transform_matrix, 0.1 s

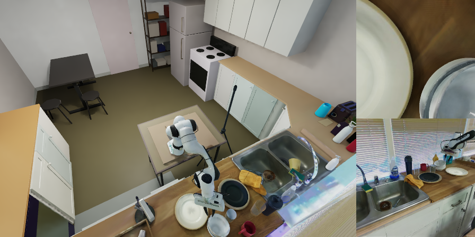R 741 -147 146, 36 -4 -93, 73 63 26, 33. Camera 973 -524 1436, -64 34 -69, 47 88 0
matrix: -0.578 0.731 0.364 0.741 0.774 0.632 -0.042 -0.147 -0.261 0.257 -0.931 0.146; gripper: 0.033

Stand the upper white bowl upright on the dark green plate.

matrix: -0.571 0.735 0.366 0.746 0.777 0.628 -0.046 -0.154 -0.264 0.258 -0.929 0.121; gripper: 0.034
